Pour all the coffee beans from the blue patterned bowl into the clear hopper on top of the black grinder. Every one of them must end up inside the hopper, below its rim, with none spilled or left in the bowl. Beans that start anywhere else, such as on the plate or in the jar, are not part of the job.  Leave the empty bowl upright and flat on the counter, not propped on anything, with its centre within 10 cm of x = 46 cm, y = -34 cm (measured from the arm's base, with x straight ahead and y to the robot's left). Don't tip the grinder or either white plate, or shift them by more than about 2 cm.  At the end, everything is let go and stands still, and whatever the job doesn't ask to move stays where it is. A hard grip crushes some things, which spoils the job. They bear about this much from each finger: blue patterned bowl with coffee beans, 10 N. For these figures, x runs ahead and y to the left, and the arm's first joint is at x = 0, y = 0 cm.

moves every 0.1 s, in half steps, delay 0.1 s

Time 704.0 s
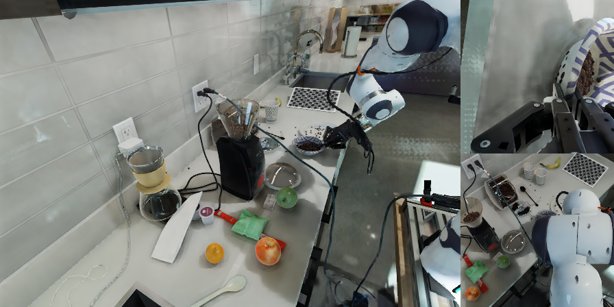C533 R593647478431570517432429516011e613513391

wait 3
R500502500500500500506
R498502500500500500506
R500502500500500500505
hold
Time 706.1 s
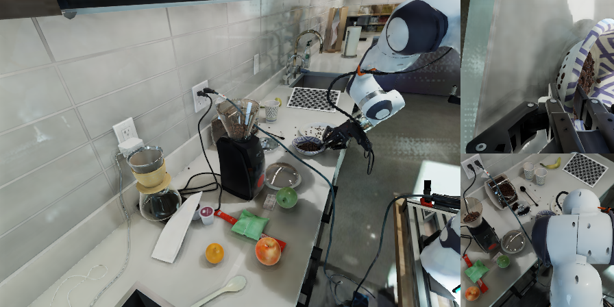C533 R593648478431570517432429516024e613513391

hold
hold
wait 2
R500502500500500500488
R500502500500500500488
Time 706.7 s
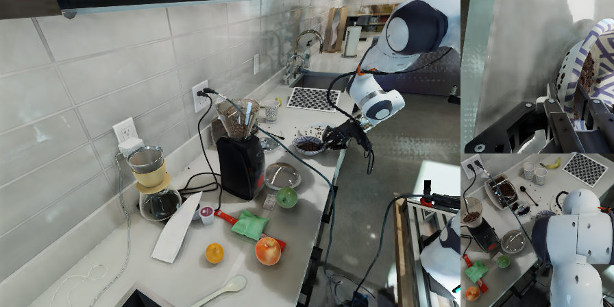C533 R593648478431570517432429516022e613513391

R500502500500500500490
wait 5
R502494498
R502488498
R502472498
R502458498
R502442498
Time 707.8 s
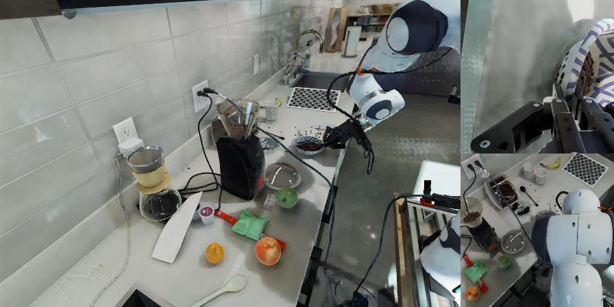C533 R593647478431570517431429516012e613513391

R500430498
R500430496
R498436492
R499452486
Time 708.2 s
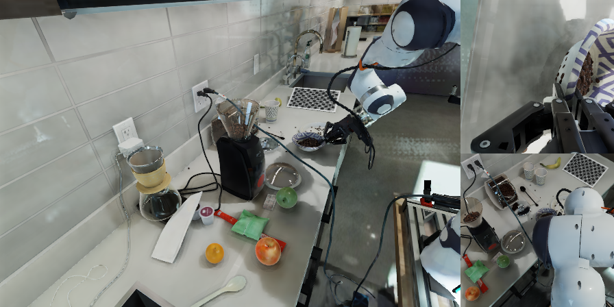C533 R593641480431570517431429514012e614510389

R499466484
R499474484
R501478484
R501478486
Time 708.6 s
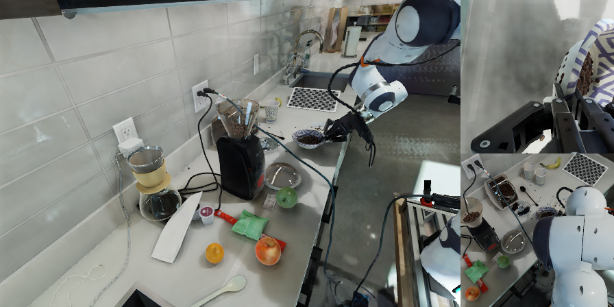C533 R593639479431570517431429514012e615509388

R501478488
R498478490
R498482492
R498490494
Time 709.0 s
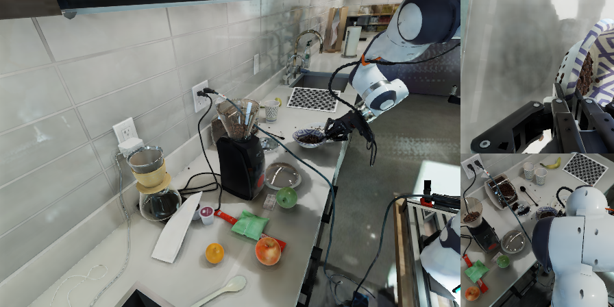C533 R593637478431570517431429516012e615508386

hold
hold
R502506502
R502506504
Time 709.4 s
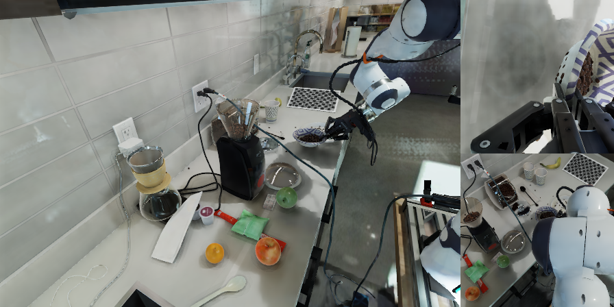C533 R593636477431570517432429516012e615506385

R502504504
R500504504
R500504504
R500504504
R500504504
R500504504
R500504504
R500504504
R500504504
R500504504
R500502504
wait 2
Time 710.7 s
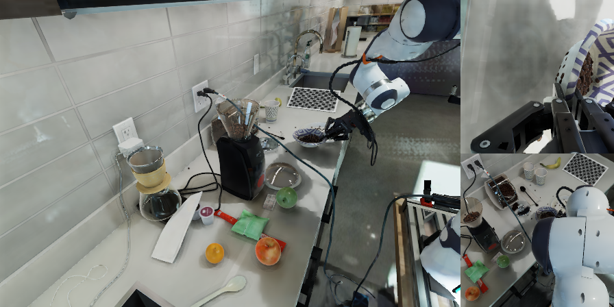C533 R593636478431570516432429516012e615507385

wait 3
R500508500
R500516500
R498528502
R498538504502500502500
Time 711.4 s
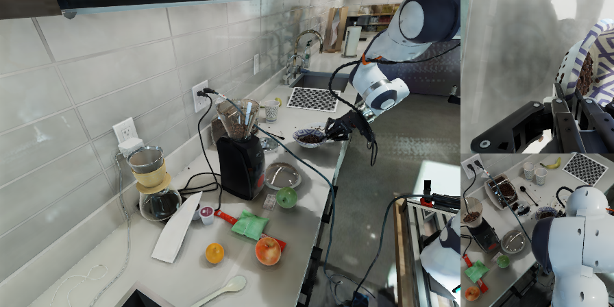C533 R594638478431571516431429516012e615507386

R496540506
R498538508504500506500
R498534510504502506500
R497528512504502506500
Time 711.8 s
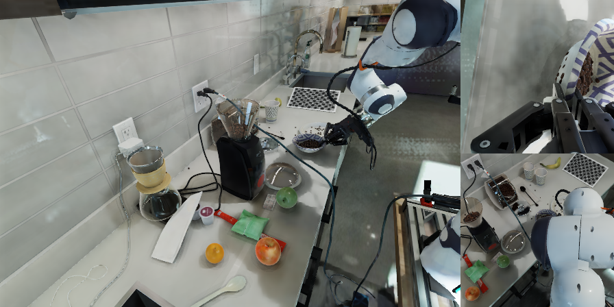C533 R594643477432572515430430516012e614510389

R496520510504502506500
R496514510504502506500
R494506510504502506500
R494500510504502506500
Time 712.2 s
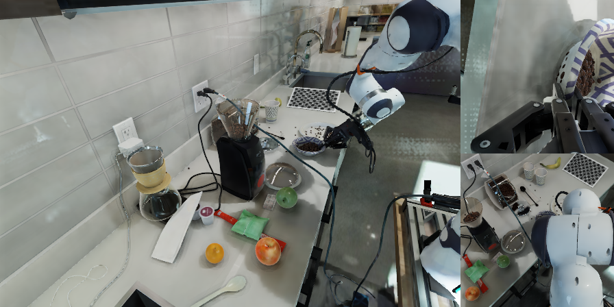C533 R594647477432572515430430516012e613513391

R496500508504502506500
R496500506504502506500
R496500506504502506500
R496500506504502506500
R498500504504502506500
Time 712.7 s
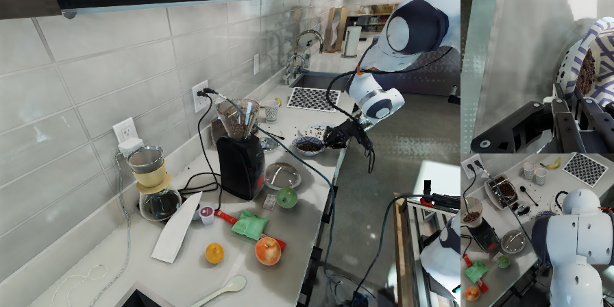C533 R593647478431571516431429516012e613513391

hold
hold
hold
R498498498498500500506
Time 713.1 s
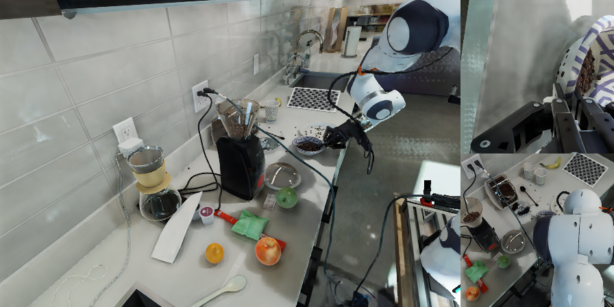C533 R593647478430569517432428515012e614513392

R498500498498500500506
R498500498498500500505
hold
R500496498498498500500
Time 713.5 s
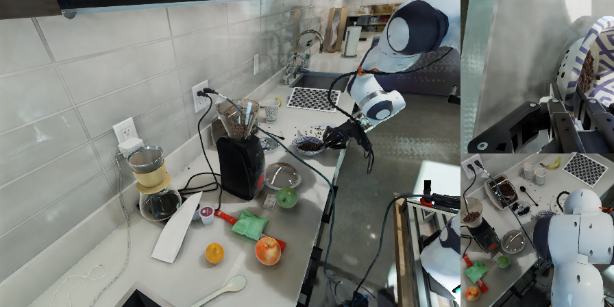C533 R593648478430569517433428515018e614514392

R502492500496496498500
R504494500
R504494498
R506498496
R506498494
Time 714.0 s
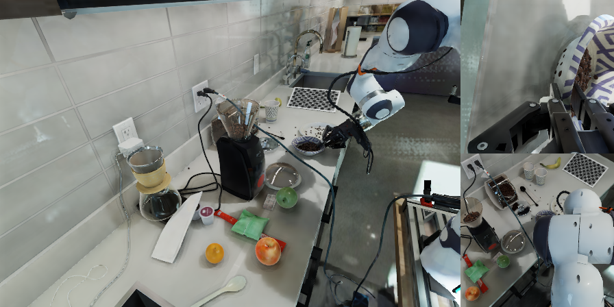C533 R593647479430569517433428514018e614514392

R506498494
R506498494
R506498496
R504498496
hold
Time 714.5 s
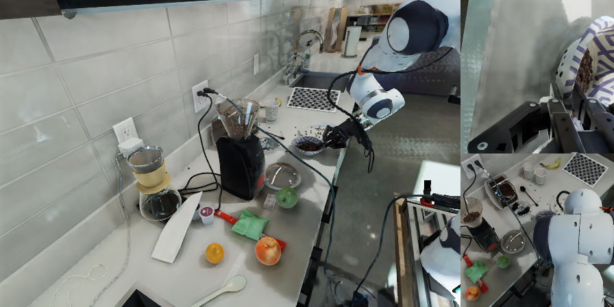C533 R594647478430570515432429515018e614514392

hold
hold
hold
R498498500502500500493
R498500500502500500493
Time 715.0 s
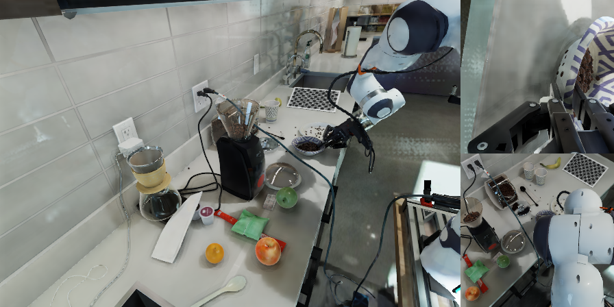C533 R594647478430570515432429515016e614513392

R498498500502500500494
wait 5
R502492500
R502484500
R500470500
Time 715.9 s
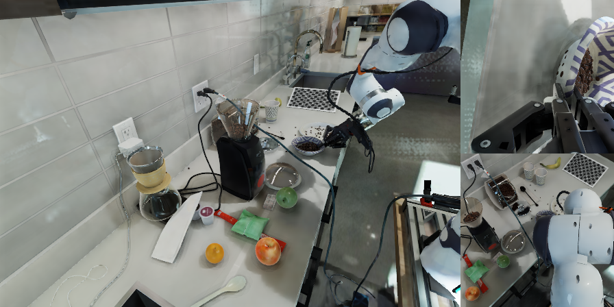C533 R594647478430570514431429515011e614513392

R500456498
R500444496
R500438492
R501444488
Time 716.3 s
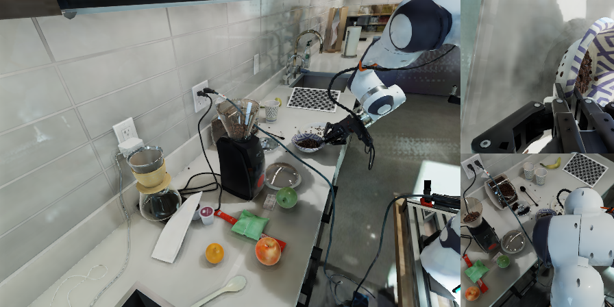C533 R594641480430570516432428513011e614511390

R501452486
R501470486
R503482486
R503492486
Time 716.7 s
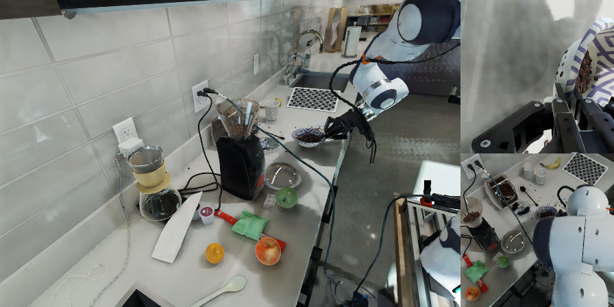C533 R593636480430569516432428513011e615508387

R503496488
R503496488
R502494490
R500492492
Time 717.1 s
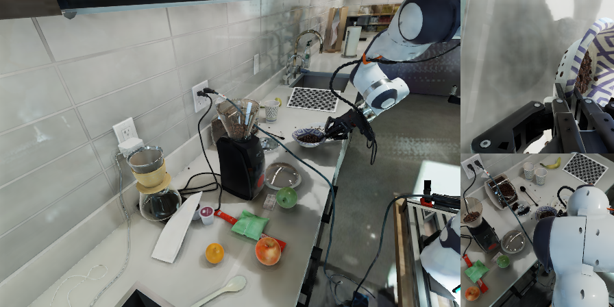C533 R594636479430570515432428514011e615507386

R500492496
R500496498
hold
hold
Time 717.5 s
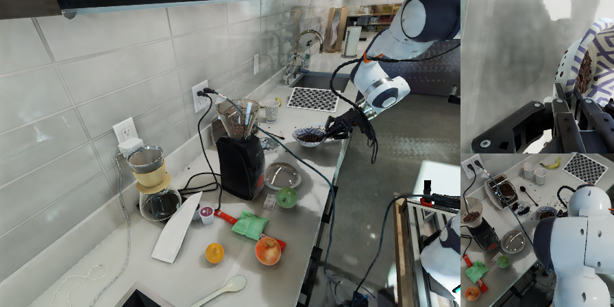C533 R593635478430570515432428515011e616507386

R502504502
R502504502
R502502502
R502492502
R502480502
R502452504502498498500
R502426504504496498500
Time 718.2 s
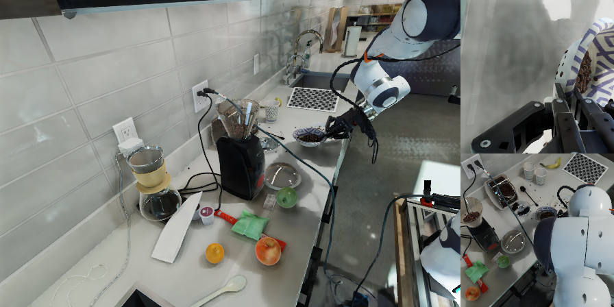C533 R594634478430570514431429514011e617505384

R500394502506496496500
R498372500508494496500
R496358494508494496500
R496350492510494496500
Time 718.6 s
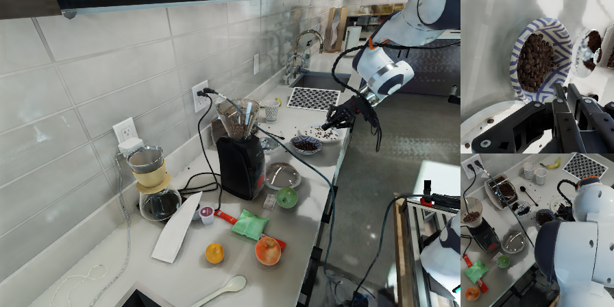C533 R594617479431571514429430510010e620499376

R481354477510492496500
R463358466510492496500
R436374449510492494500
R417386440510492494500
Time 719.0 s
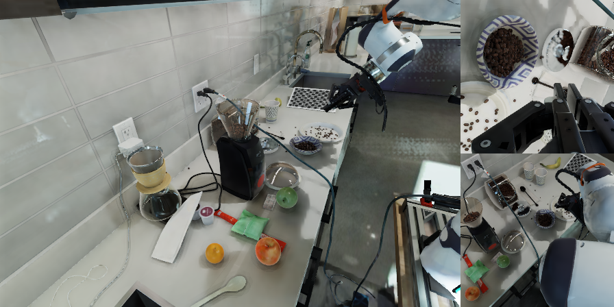C533 R590595477432572514427431503010e626491363

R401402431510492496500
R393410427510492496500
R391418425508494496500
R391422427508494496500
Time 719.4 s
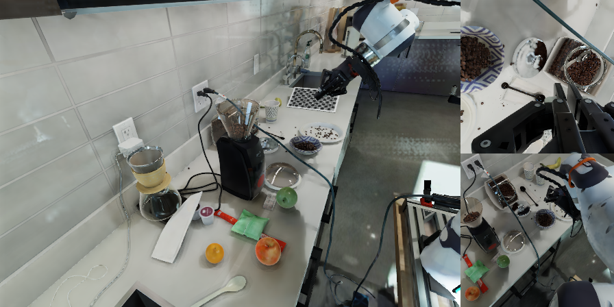C533 R576582469433573515426433497010e631487351

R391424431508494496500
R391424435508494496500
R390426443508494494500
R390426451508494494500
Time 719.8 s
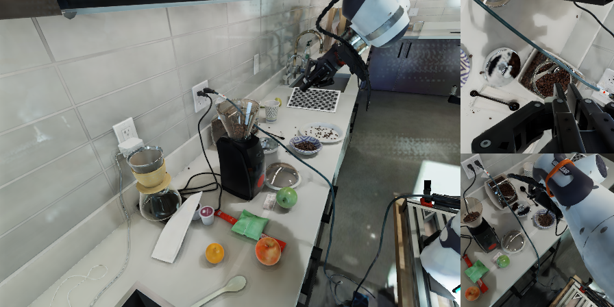C533 R558569459434574515425435491010e635485341

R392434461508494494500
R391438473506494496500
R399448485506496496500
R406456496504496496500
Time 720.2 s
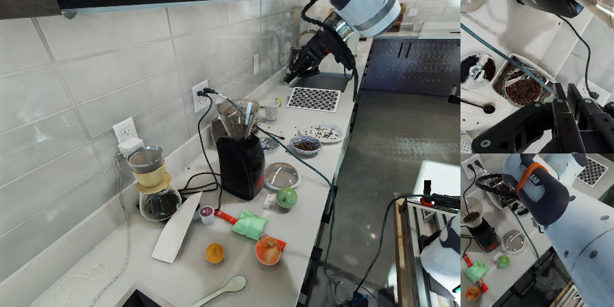C533 R542558451435574516424437485010e636485337

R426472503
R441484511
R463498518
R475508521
